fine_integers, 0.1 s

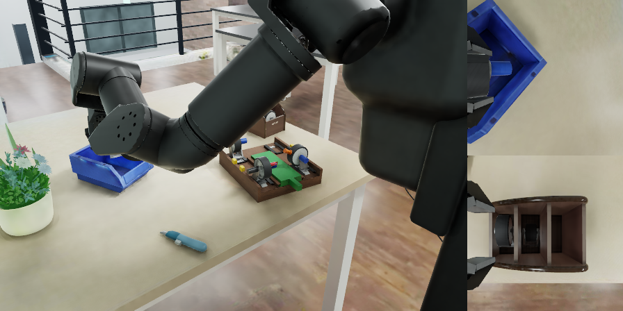R 535 -211 125, 22 1 -98, 6 -100 0, 55. L 590 326 95, 54 -21 -82, -36 -93 0, 50. Camera -322 627 551, 69 -54 -47, -62 -79 0
53494,-21146,12494,-31136,-1013,-3498,5545,59008,32623,9451,28447,-5248,9049,5046

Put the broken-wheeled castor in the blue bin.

53680,-21432,12492,-31231,-874,-3477,5614,58928,32725,8921,28554,-5164,8974,6366
